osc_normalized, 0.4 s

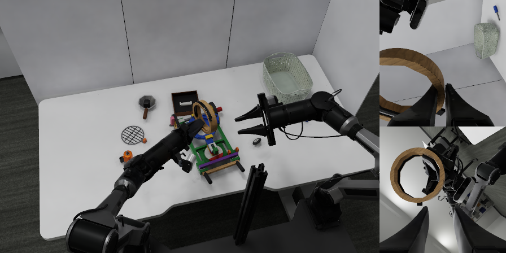R 147 -39 369, 7 98 -21, -69 -11 -72, 28. L 206 64 321, 51 -86 0, 20 13 -97, 8. Camera -433 230 1231, 57 -12 -81, -21 -98 0

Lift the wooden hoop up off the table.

[0.000, 0.000, 0.000, -0.001, 0.000, 0.005, 0.43, -0.047, -0.077, 0.058, -0.047, -0.011, -0.117, 1.00]
